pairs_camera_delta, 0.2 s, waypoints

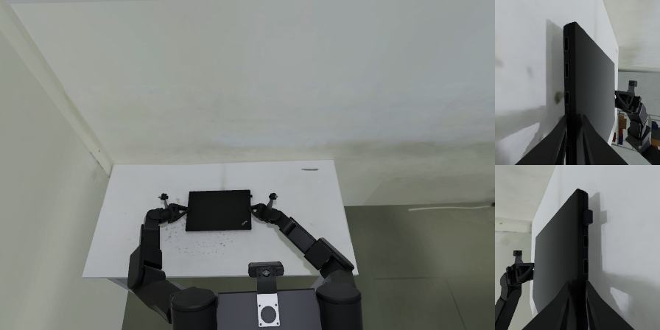R 19 213 1408, -75 -16 64, 51 47 72, 16. L -296 219 1410, 81 -12 57, 44 -51 -74, 16. Camera 1322, -1 -56 -83

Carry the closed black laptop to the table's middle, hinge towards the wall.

R: position x=-29 y=-11 z=-21 rotation rx=+1.9 ry=-3.5 rz=+0.6 grip=+32 | L: position x=+23 y=-16 z=-6 rotation rx=+2.5 ry=+2.0 rz=+0.5 grip=+32
